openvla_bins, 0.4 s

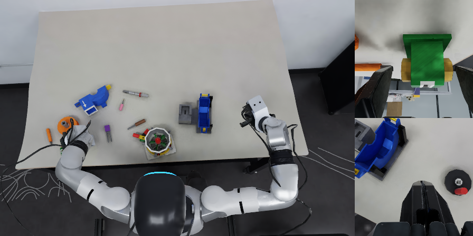R 247 -11 926, -30 -27 92, 88 -45 15, 0. L -455 132 1041, -61 45 65, 32 89 -32, 67. Camera 1051, -1 -34 -94

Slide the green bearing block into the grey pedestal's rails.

128 128 128 128 128 128 0 128 128 128 128 128 128 209
